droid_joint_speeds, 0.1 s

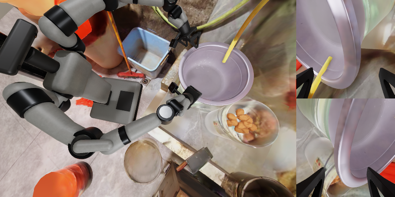R joints -73 23 -63 -71 -25 -15 -41, 615 14 525, 48 42 -77, 39 68 62, 58. L joints -76 53 -72 -55 -24 -40 -22, 582 329 527, 57 -27 -77, -52 60 -60, 88. Camera 465 -149 1063, -16 21 -97, 98 17 -12

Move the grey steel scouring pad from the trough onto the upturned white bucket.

[-0.10, 0.19, -0.06, -0.22, 0.13, 0.05, -0.03, 0.35, -0.10, 0.13, -0.06, -0.10, 0.08, -0.04, -0.04, 0.00]
